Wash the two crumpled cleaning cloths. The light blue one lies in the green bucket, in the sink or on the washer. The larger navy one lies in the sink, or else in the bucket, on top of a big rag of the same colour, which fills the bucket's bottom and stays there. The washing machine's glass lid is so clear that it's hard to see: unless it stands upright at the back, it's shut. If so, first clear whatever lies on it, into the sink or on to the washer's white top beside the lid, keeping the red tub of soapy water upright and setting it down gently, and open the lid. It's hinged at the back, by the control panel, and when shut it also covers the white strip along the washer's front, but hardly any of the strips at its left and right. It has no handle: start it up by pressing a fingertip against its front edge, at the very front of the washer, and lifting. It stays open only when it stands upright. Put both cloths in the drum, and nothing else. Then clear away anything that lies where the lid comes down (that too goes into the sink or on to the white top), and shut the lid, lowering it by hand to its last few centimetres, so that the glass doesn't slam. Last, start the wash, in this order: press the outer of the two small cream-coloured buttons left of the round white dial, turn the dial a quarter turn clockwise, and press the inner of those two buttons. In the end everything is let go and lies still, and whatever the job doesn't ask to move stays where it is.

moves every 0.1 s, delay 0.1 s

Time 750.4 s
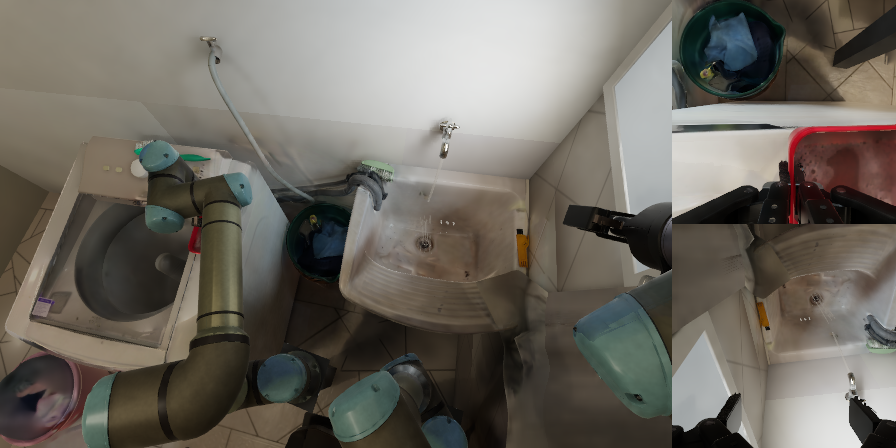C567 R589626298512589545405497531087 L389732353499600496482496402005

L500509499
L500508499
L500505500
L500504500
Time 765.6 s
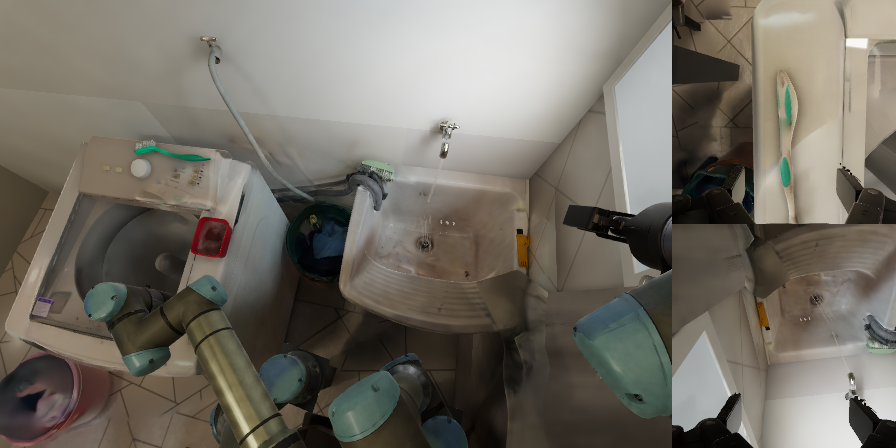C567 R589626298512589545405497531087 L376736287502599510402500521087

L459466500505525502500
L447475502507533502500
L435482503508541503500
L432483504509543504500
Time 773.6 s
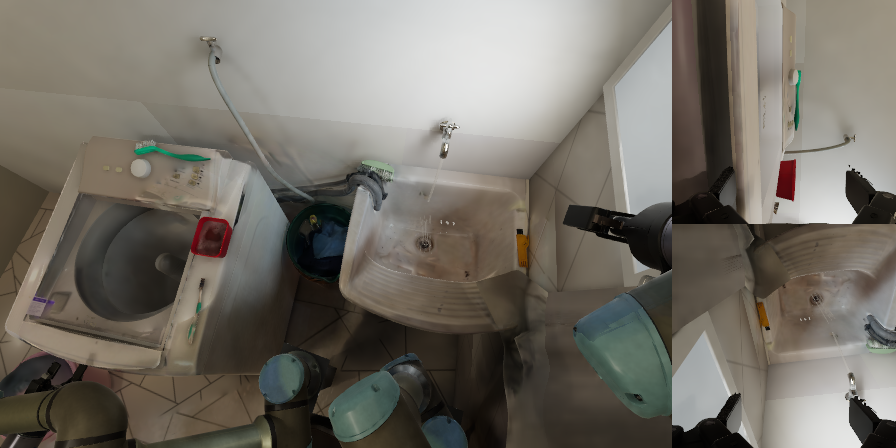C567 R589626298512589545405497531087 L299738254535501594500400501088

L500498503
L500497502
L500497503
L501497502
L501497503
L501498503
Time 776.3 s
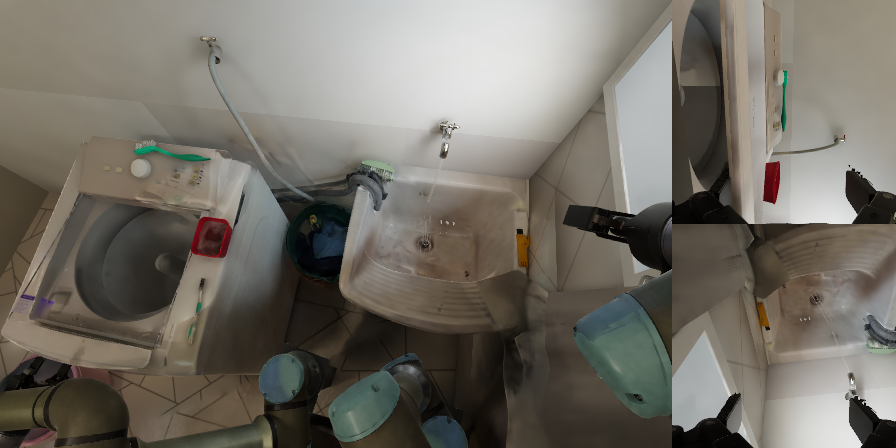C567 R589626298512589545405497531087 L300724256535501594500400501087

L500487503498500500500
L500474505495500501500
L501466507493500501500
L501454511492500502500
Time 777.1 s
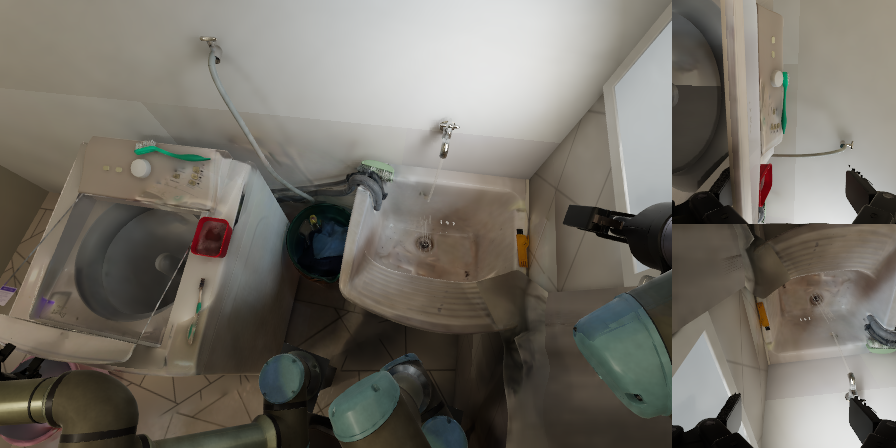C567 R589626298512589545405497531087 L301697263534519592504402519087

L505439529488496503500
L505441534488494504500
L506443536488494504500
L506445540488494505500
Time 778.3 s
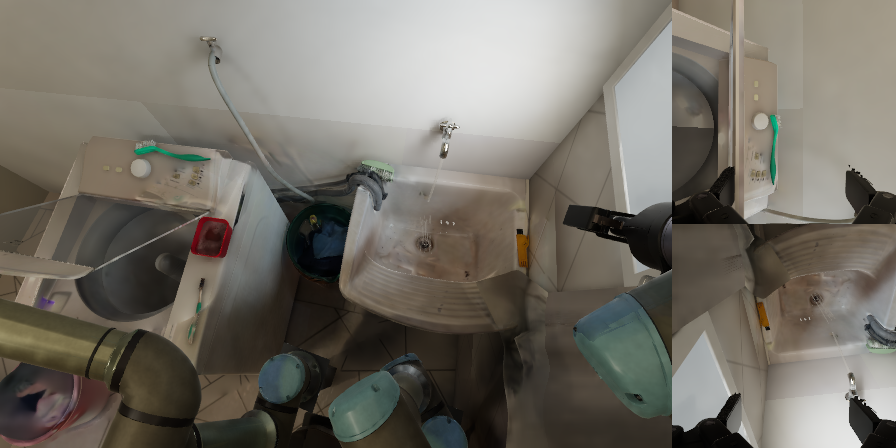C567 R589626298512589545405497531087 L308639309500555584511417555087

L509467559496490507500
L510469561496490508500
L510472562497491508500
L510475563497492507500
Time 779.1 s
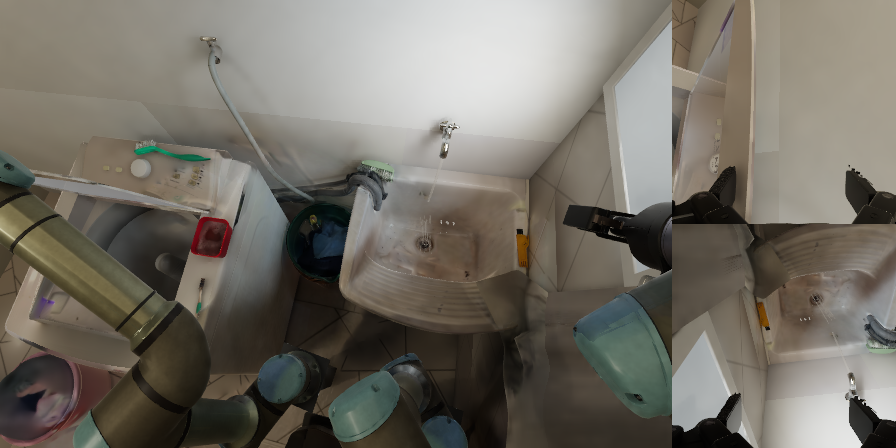C567 R589626298512589545405497531087 L316619352472558576512423563087

L507494547499496504500
L504497537499497503500
L503499533499497503500
L502501527499497502500
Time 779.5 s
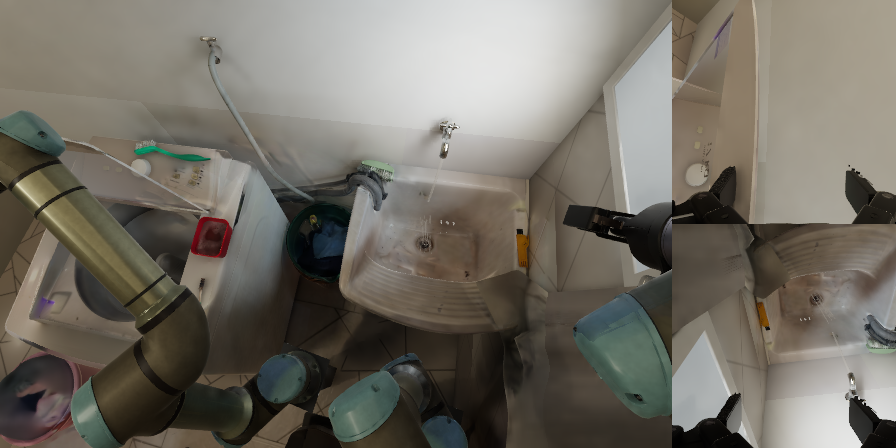C567 R589626298512589545405497531087 L318616367466558574512424564087

L502502524499497502500
L501502520
L501503518499499501500
L500503515
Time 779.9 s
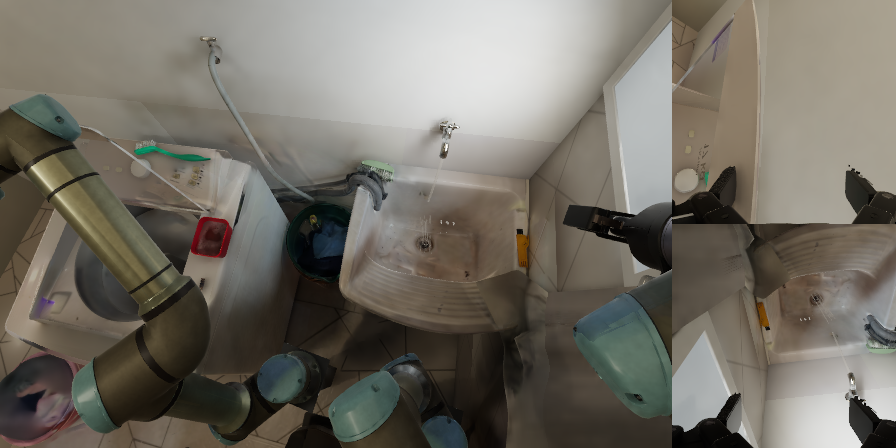C567 R589626298512589545405497531087 L320615374463557573512425565087

L500503514499499501500
L500503511
L500504509
L499504508500499500500
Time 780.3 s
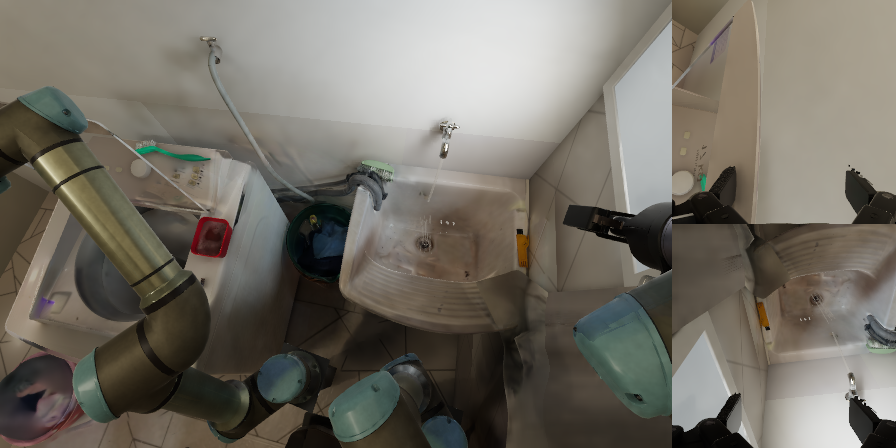C567 R589626298512589545405497531087 L320615377461557572513426566087

L499504508
L499504507
L499505507
L498505505
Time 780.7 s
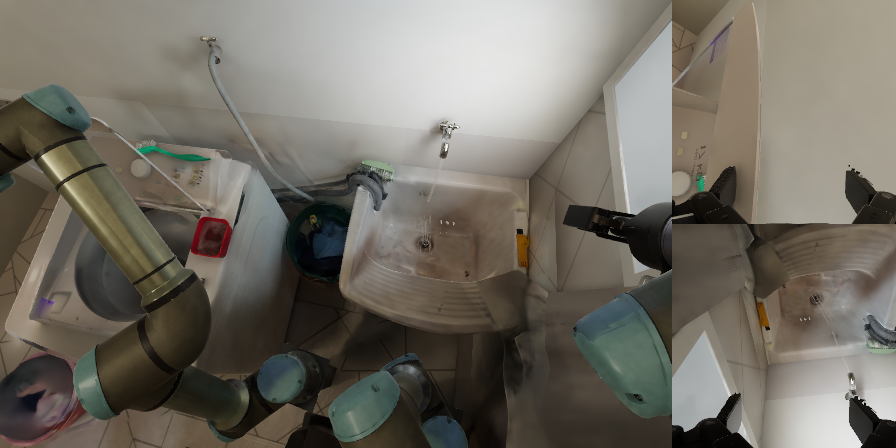C567 R589626298512589545405497531087 L321615379461557572512425565087

L498504504
L498504502
L498504502
L498504502
L498503502
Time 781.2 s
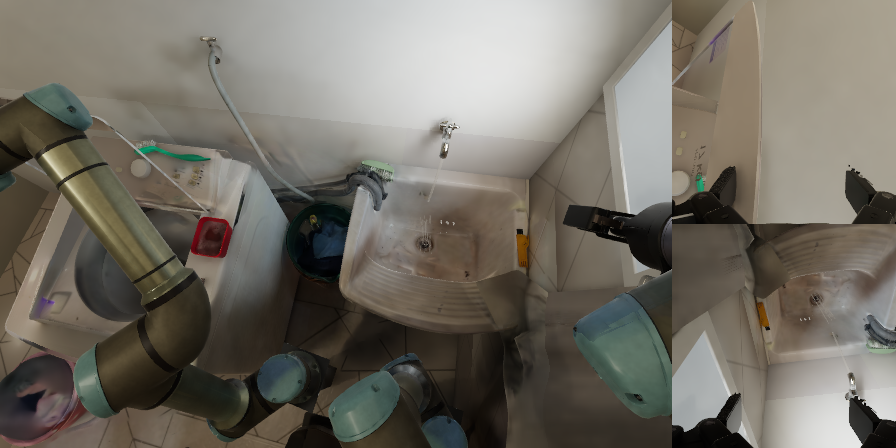C567 R589626298512589545405497531087 L321615379461557572512425565087

L498503502
L499502501
hold
hold
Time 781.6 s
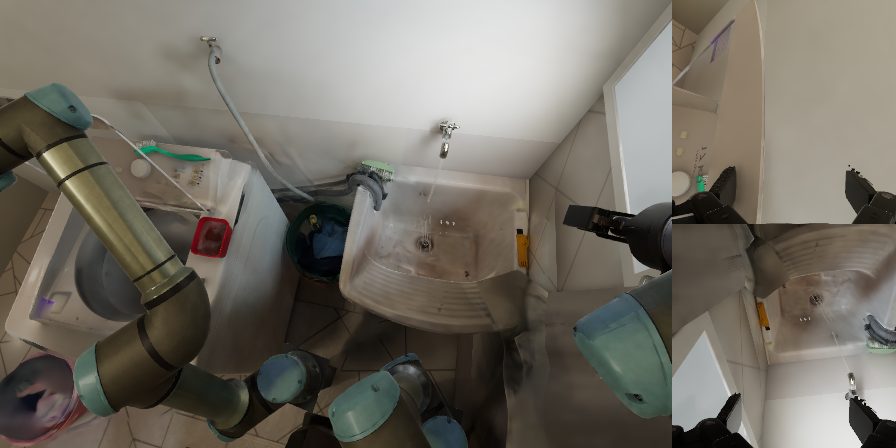C567 R589626298512589545405497531087 L320616380461557572512426566087

hold
hold
L500498493499499500500
L501499487498499499500
L503500471496497496500
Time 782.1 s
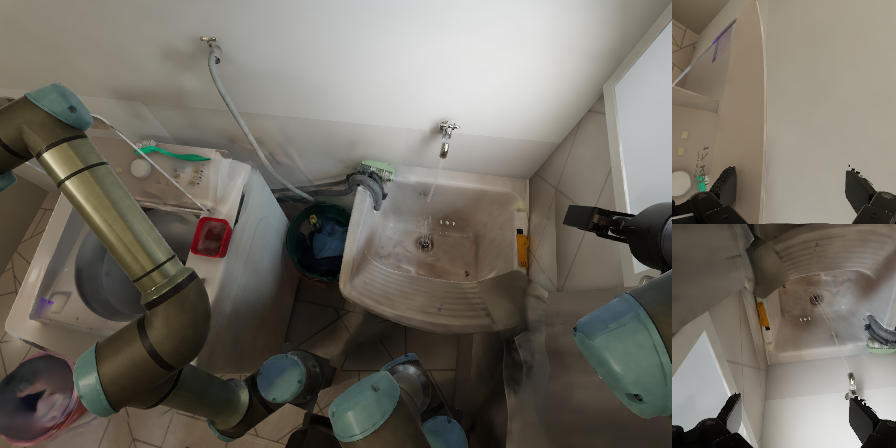C567 R589626298512589545405497531087 L320616378461558571511426567087

L506501460495497493500
L516508444492495489500
L525515437490494487500
L541526439489493486500
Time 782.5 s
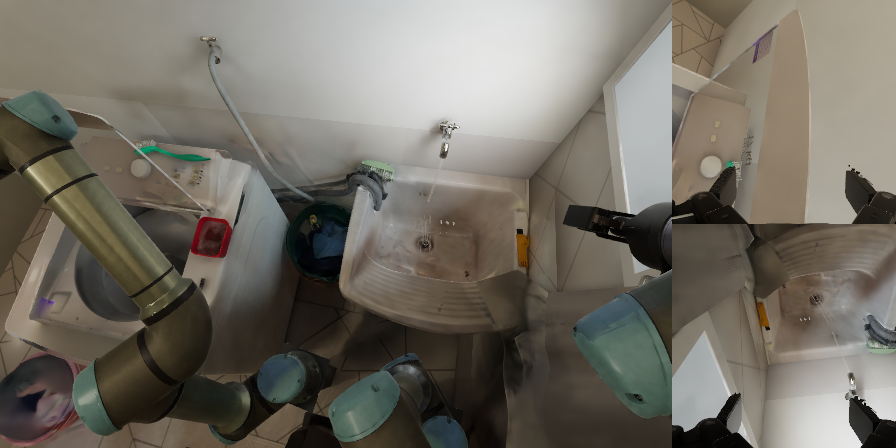C567 R589626298512589545405497531087 L325619360465569563499432573087

L549533447489493486500
L560540460489493487500
L563541468490494487500
L566544476491494488500
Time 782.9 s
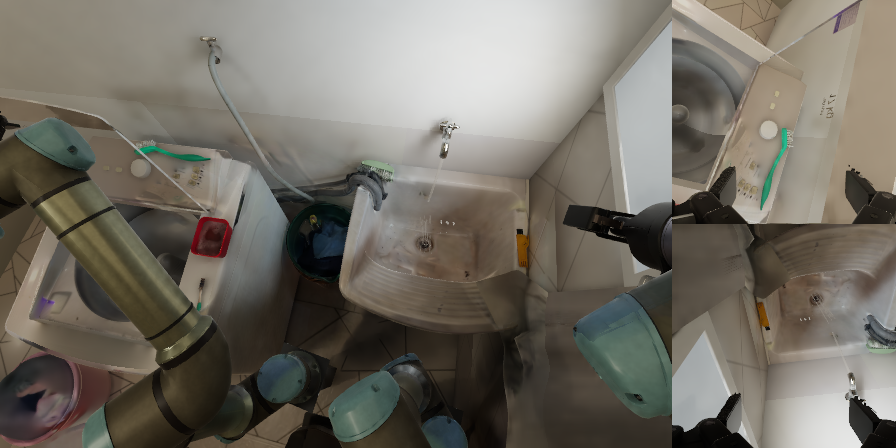C567 R589626298512589545405497531087 L346632344473582550481444581087

L565544478491495489500
L566545480491495489500
L566545480491495489500
L567546484491494489500
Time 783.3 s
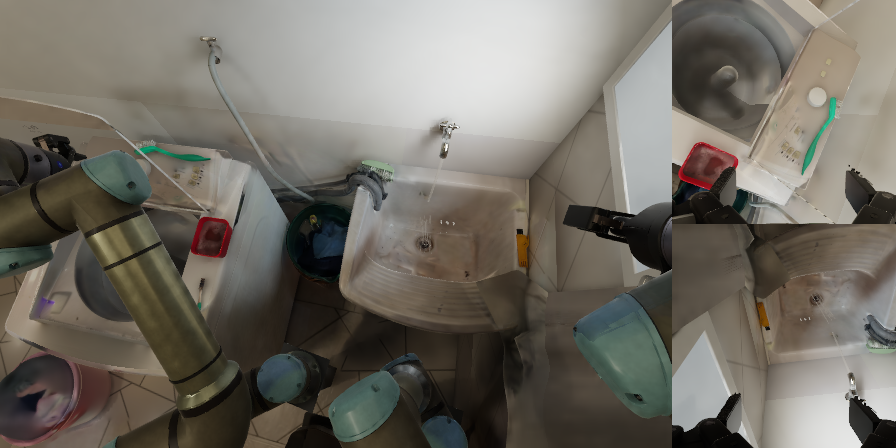C567 R589626298512589545405497531087 L370648336482590539468457585087

L567547487491494489500
L566549494491495489500
L565550499491495488500
L563551509490495488500
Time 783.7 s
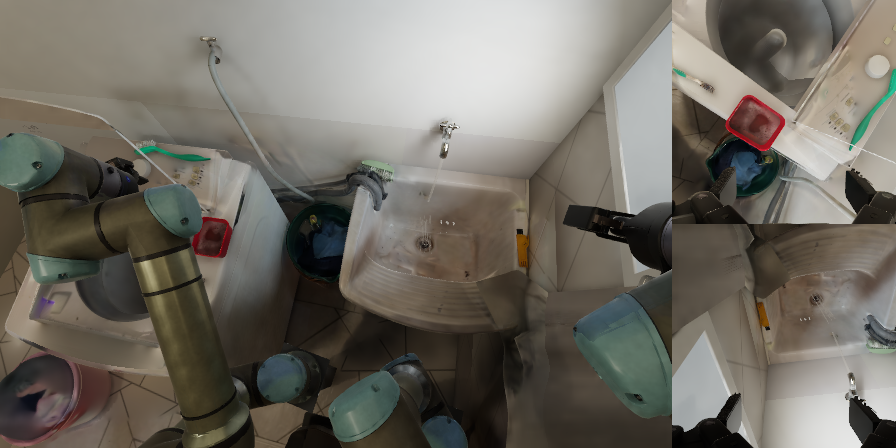C567 R589626298512589545405497531087 L394666333493596528457472586087

L562552515490494488500
L558552525491495489500
L556552530491495489500
L552551538491495489500
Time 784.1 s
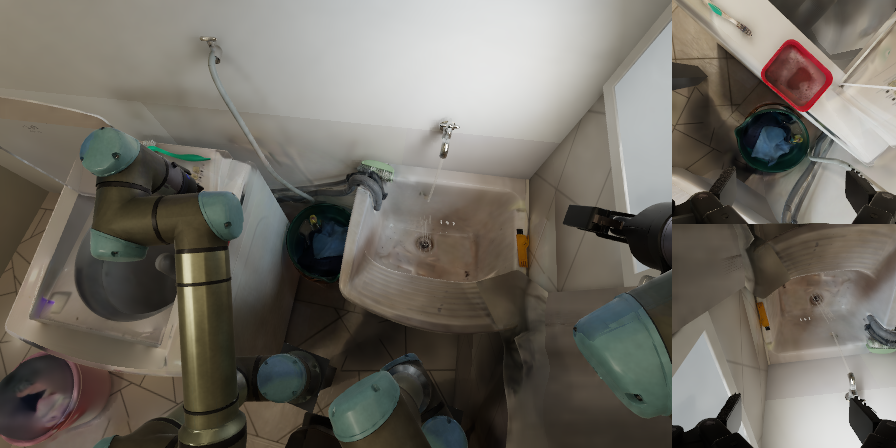C567 R589626298512589545405497531087 L415684341506598517448489585087

L551551540491495489500
L549551543492495490500
L549551543492495490500
L549551543491495490500
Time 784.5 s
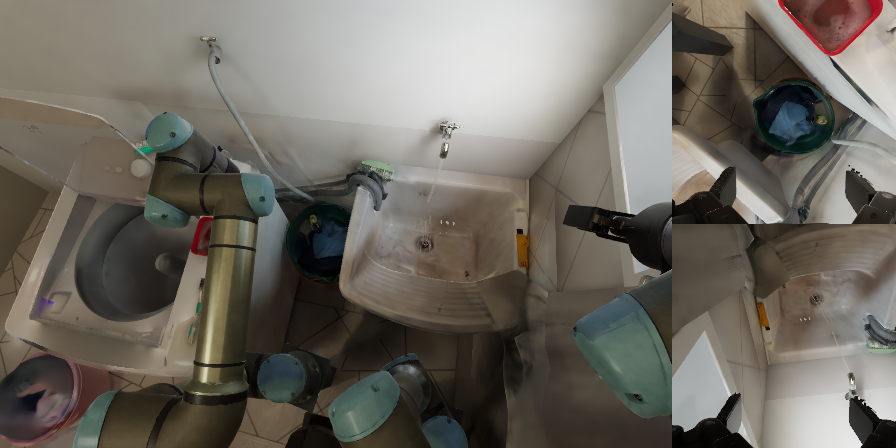C567 R589626298512589545405497531087 L433702357519598507442505581087

L549551543491495490500
L547554541492495490500
L545557539492495490500
L540563534493496491500
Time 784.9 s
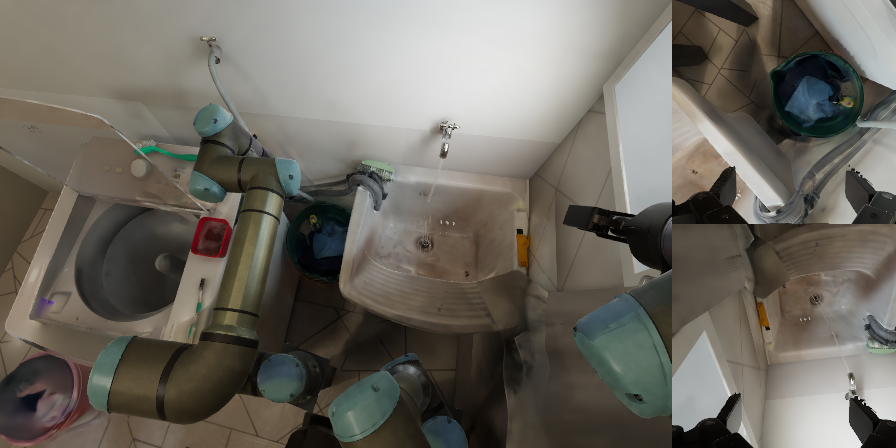C567 R589626298512589545405497531087 L450721372531595499439521576087

L536567531493497492500
L528574524495497494500
L524577520495498495500
L516580512497498497500
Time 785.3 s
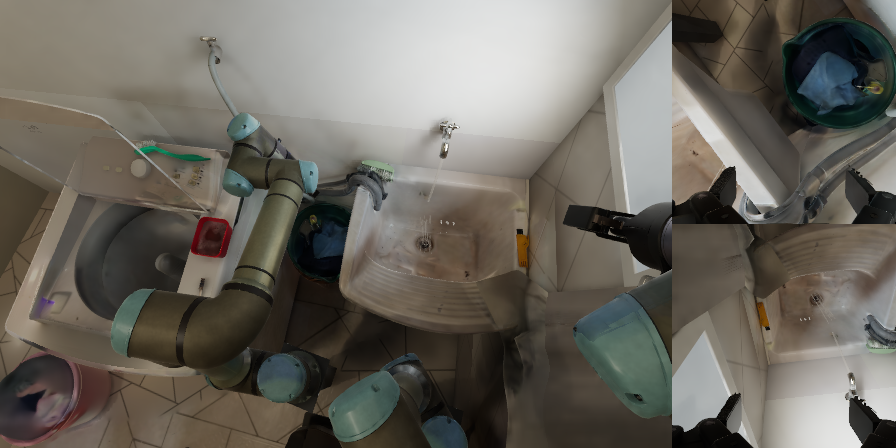C567 R589626298512589545405497531087 L461747382539592494438531572087

L511581509497499497500
L505582503
L503583501
L500583498
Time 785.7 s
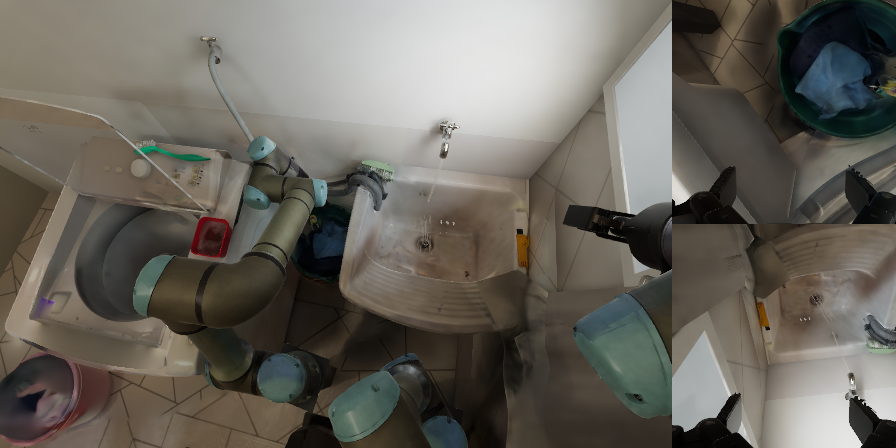C567 R589626298512589545405497531087 L464776385542591493438534571087

L500583499
L500583499
L501583499499500499500
L500581498
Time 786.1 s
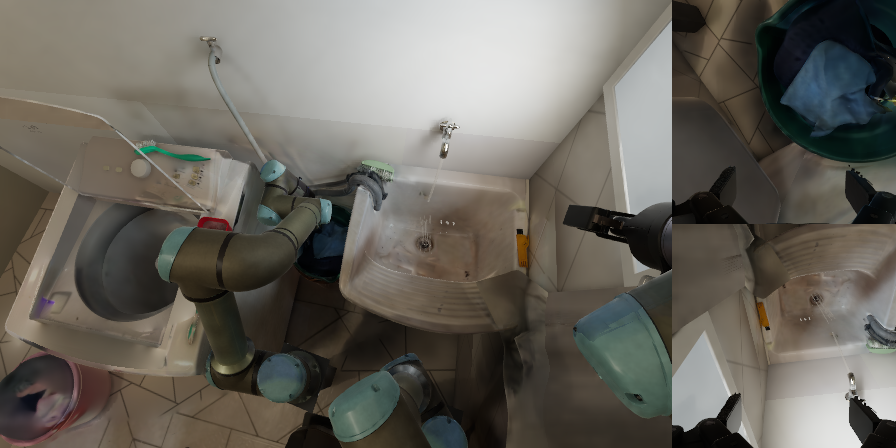C567 R589626298512589545405497531087 L464806385542590493438534571087

L500579498
L500568498
L500558499499499500500
L500538500
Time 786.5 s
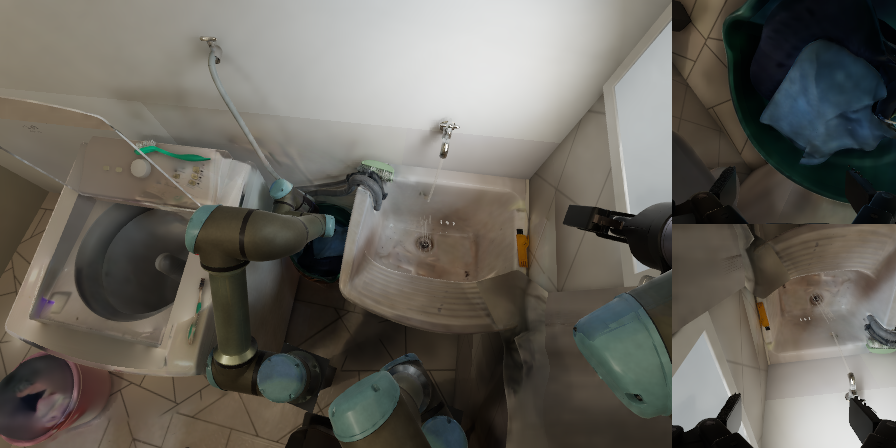C567 R589626298512589545405497531087 L464831384543590492438535570087

L500526500
L500511500
L501505500
hold
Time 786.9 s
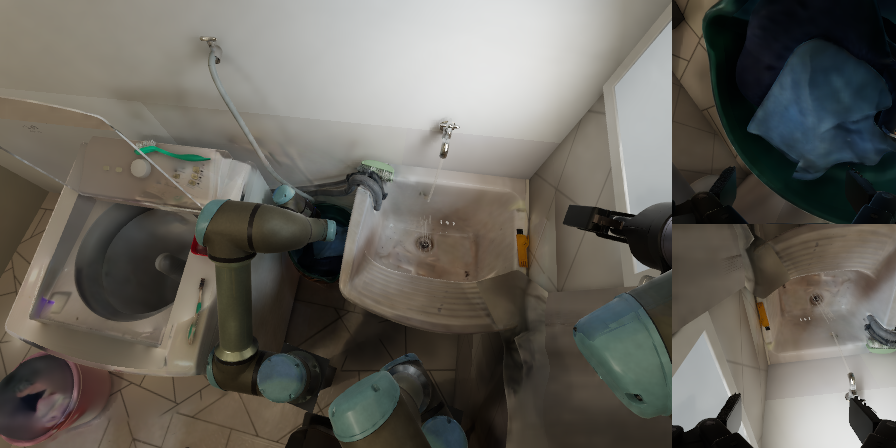C567 R589626298512589545405497531087 L464838384543590492438536570087

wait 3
L500507499
L500512499
L499527498
L499537498
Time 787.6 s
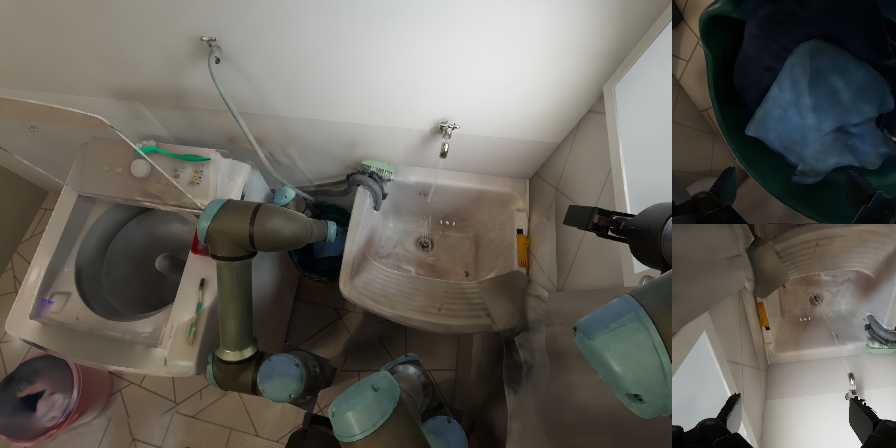C567 R589626298512589545405497531087 L464842384543590492438536570087

L499549496
L499552496
L499546497
L499538498
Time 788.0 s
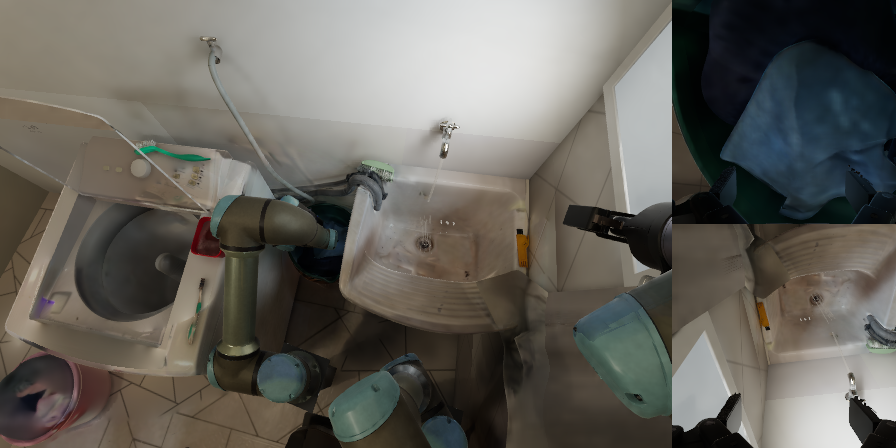C567 R589626298512589545405497531087 L463860382543590492438536569087

L500528500
L500526500
L500520501
L500517500
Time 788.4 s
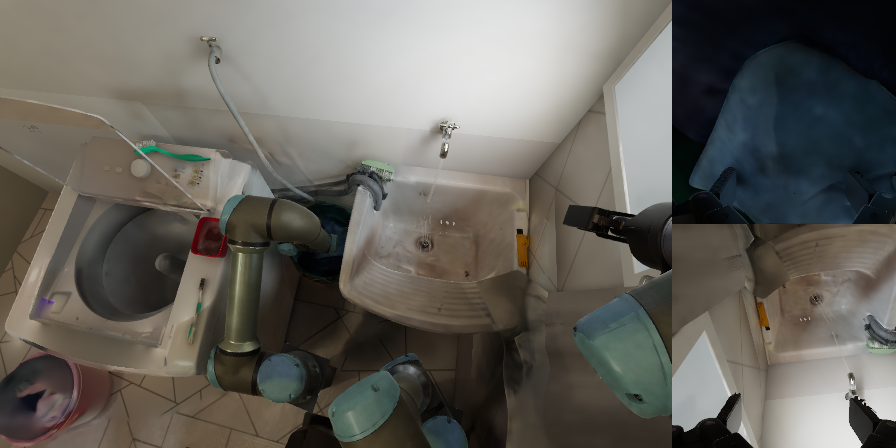C567 R589626298512589545405497531087 L463869382543590492438536570087

L500511500
L500509499
L499507499
L499507499
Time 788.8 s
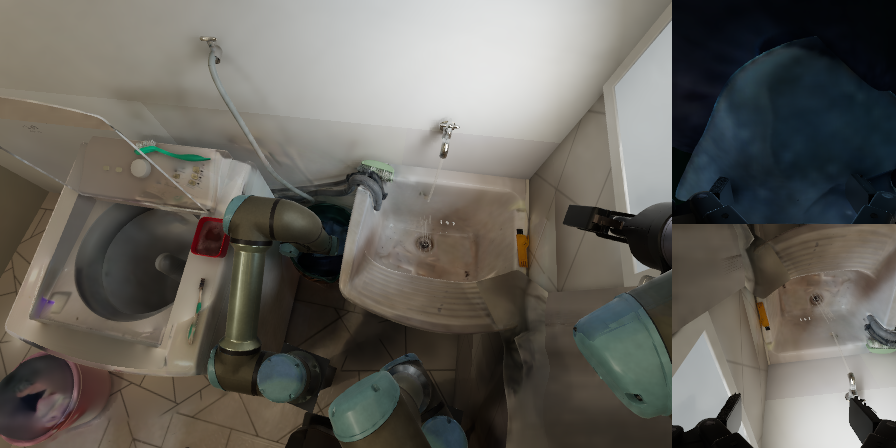C567 R589626298512589545405497531087 L464872382543590492438536570087

L499506499
L499506498
L499506498
L499506498
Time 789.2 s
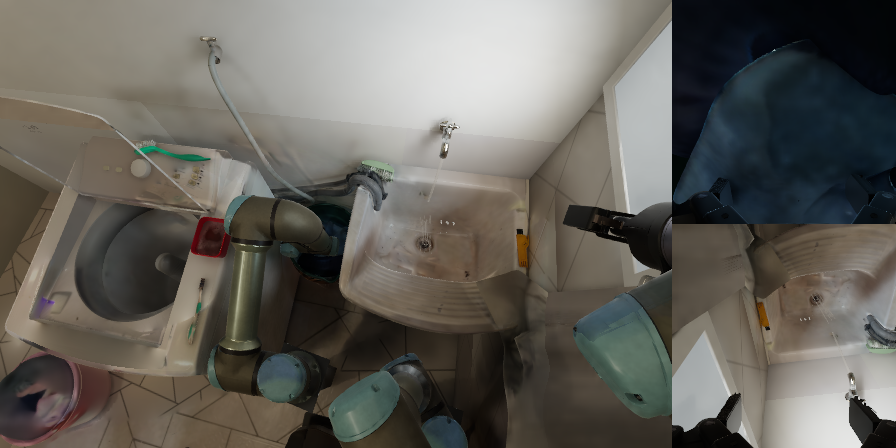C567 R589626298512589545405497531087 L464874382543590493438536570087

L499504498
L499503498
L499502498
L499502498
L499502498
L499502498
L499502498
L499502498
L499502498
L499502498
L499502498
L499502498
L499502498
L499502498499500500460
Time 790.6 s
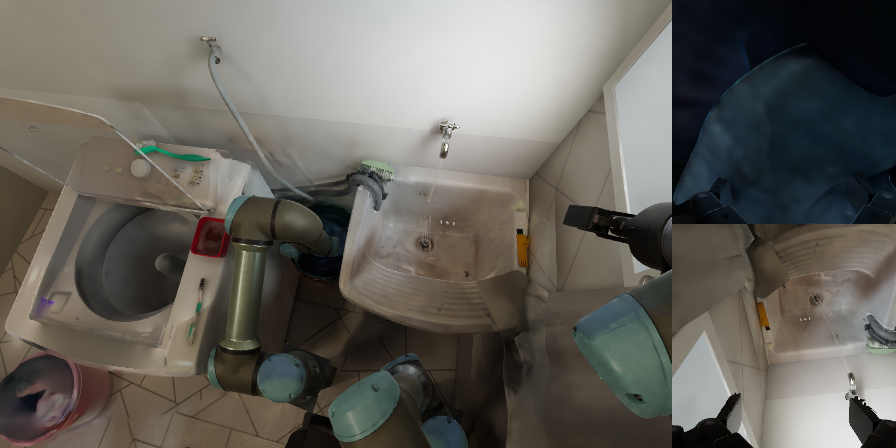C567 R589626298512589545405497531087 L464874383543590493438536570087

L499502498499500500460
L499502498499500500460
L499502498500501500460
L498501497499501501460
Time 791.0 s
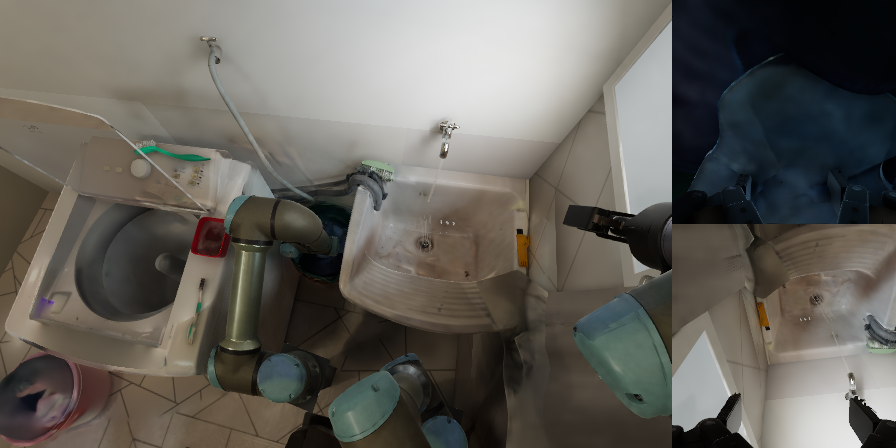C567 R589626298512589545405497531087 L464873382544590492438536570060

L498502498500500501460
L498500498499500501460
hold
hold
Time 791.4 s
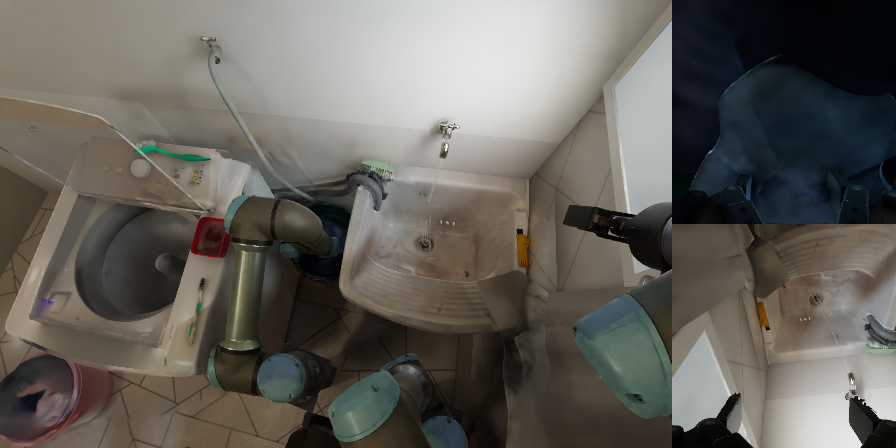C567 R589626298512589545405497531087 L464874382543590492438536570060

hold
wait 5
L499496499
L499492499
L499480499
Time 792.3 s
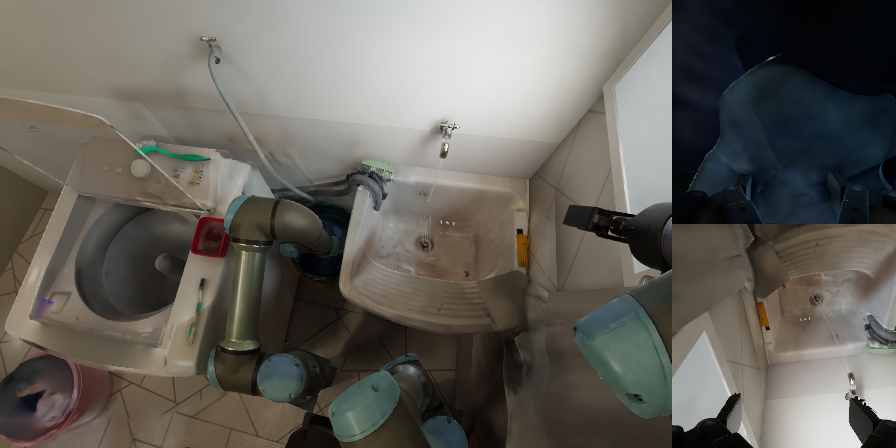C567 R589626298512589545405497531087 L464873382543590491438536570060

L499471501
L500456501
L500449501
L499438501
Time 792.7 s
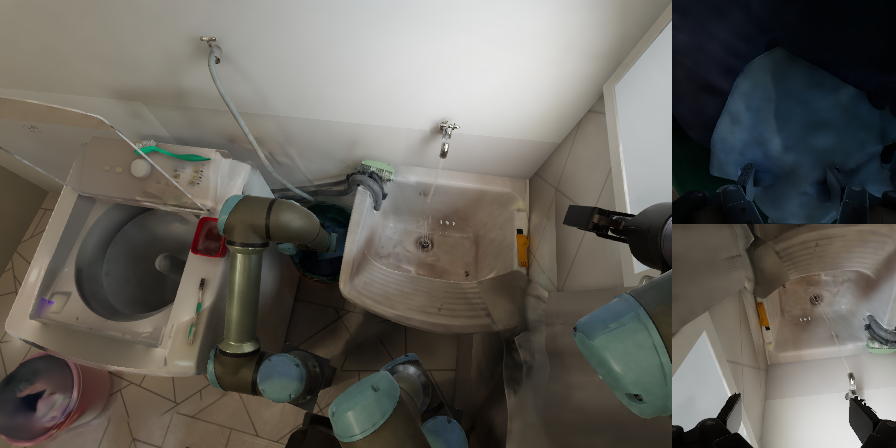C567 R589626298512589545405497531087 L464859382543590491438536570060

L499434501
L499430501
L499430501
L500435501
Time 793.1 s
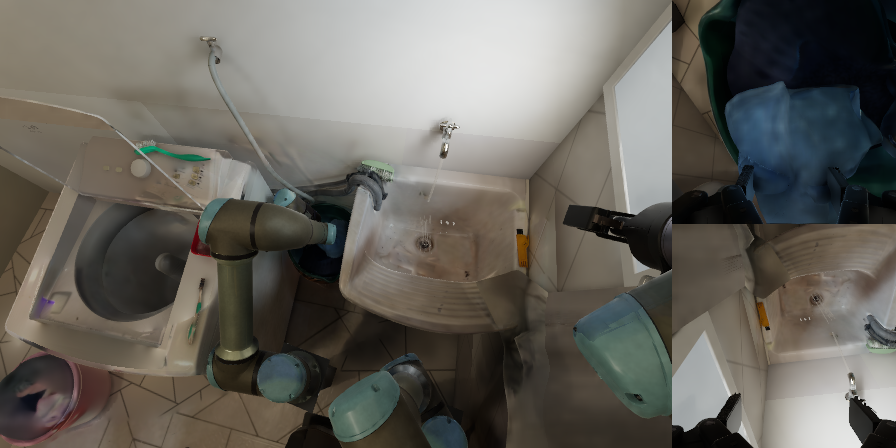C567 R589626298512589545405497531087 L464835382543590491438536570060

L500439500
L499451500
L499459500
L499474500
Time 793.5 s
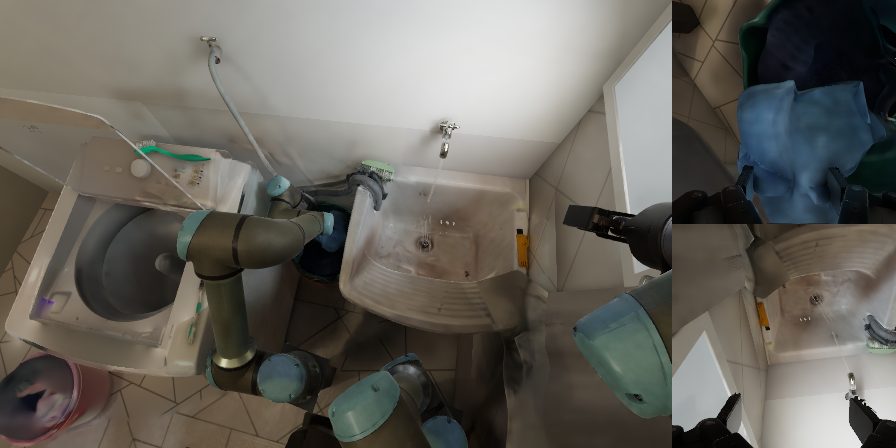C567 R589626298512589545405497531087 L464817382543590491438536570060

L500481501
L499491500
L499495501
L500498501
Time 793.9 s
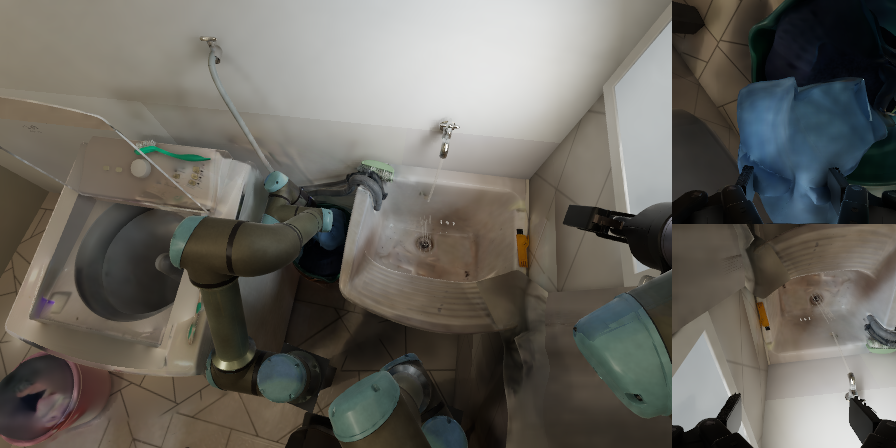C567 R589626298512589545405497531087 L464812382543590491438536570060

hold
hold
hold
hold
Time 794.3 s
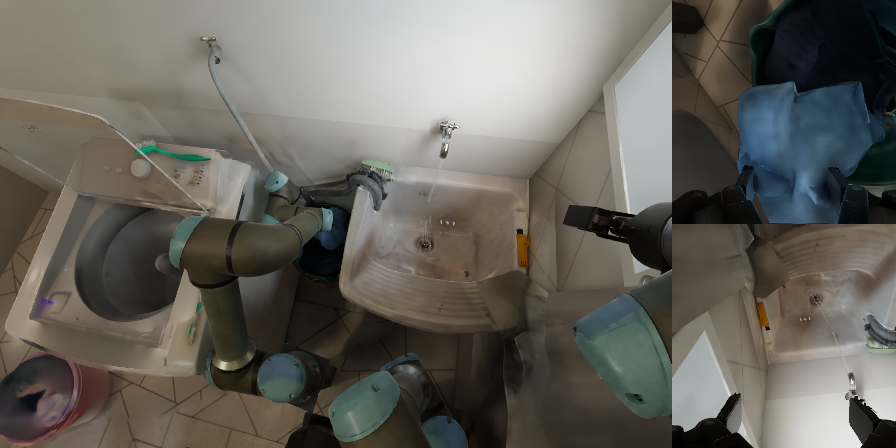C567 R589626298512589545405497531087 L464812382543590491438536570060

hold
hold
hold
hold
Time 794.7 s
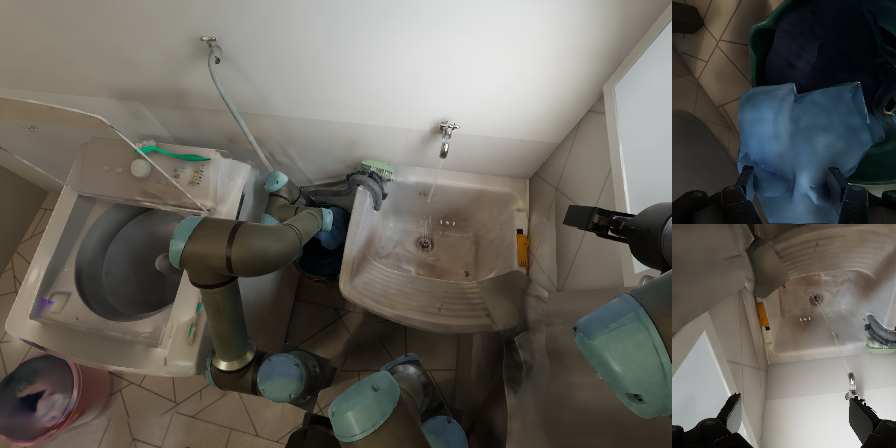C567 R589626298512589545405497531087 L464812382543590491438536570060

hold
hold
hold
hold
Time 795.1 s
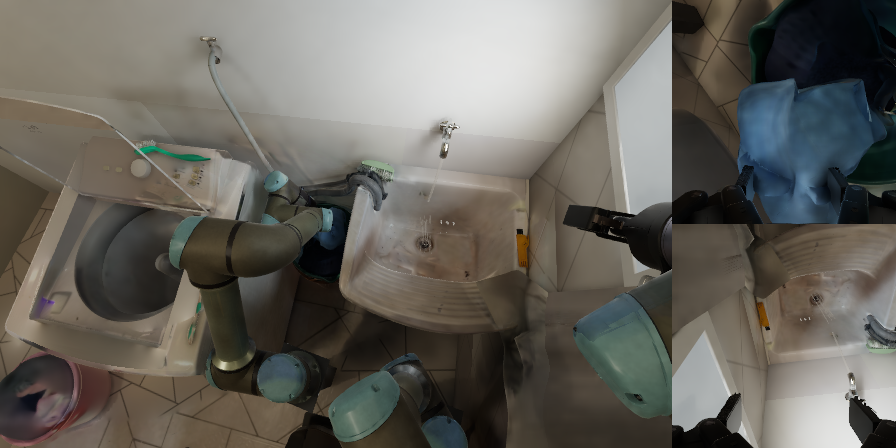C567 R589626298512589545405497531087 L464812382543590491438536570060

hold
hold
hold
hold
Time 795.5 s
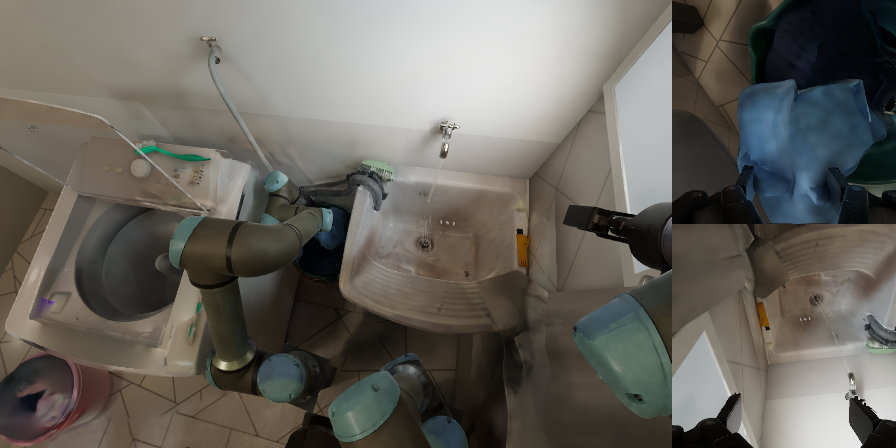C567 R589626298512589545405497531087 L464812382543590491438536570060

hold
hold
hold
hold
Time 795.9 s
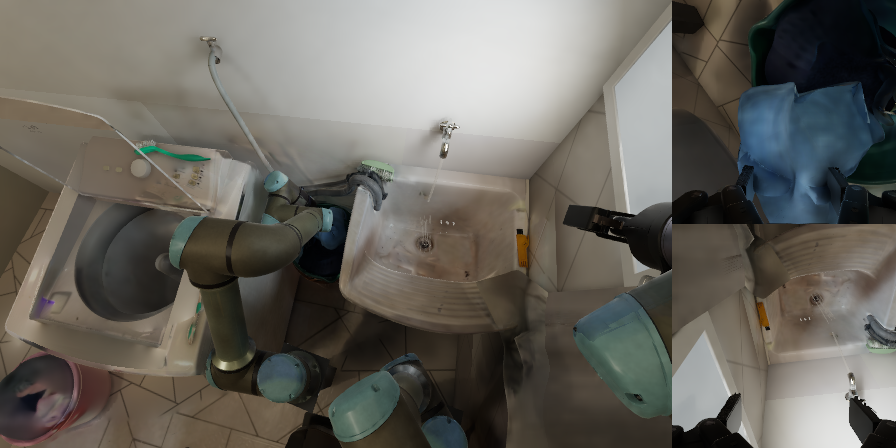C567 R589626298512589545405497531087 L464812382543590491438536570060

hold
hold
hold
hold
